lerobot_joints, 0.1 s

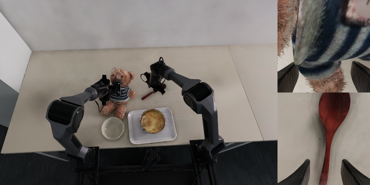R joints 33 123 -91 3 60 84, 368 -67 55, 2 3 -100, -82 -58 -3, 39. L joints -21 101 -48 35 21 42, 359 212 71, 46 5 -88, -89 5 -46, 69. Camera -120 47 945, 46 -3 -89, -4 -100 1
{"right_j1.pos": 33.2, "right_j2.pos": 123.0, "right_j3.pos": -91.0, "right_j4.pos": 3.1, "right_j5.pos": 59.6, "right_j6.pos": 84.4, "right_grip.pos": 39, "left_j1.pos": -21.4, "left_j2.pos": 100.8, "left_j3.pos": -48.1, "left_j4.pos": 35.2, "left_j5.pos": 21.1, "left_j6.pos": 41.7, "left_grip.pos": 69}

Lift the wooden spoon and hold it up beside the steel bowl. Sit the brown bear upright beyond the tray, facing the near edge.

{"right_j1.pos": 32.9, "right_j2.pos": 124.1, "right_j3.pos": -91.5, "right_j4.pos": 2.1, "right_j5.pos": 60.3, "right_j6.pos": 85.6, "right_grip.pos": 40, "left_j1.pos": -21.4, "left_j2.pos": 100.8, "left_j3.pos": -48.1, "left_j4.pos": 35.2, "left_j5.pos": 21.1, "left_j6.pos": 41.7, "left_grip.pos": 71}
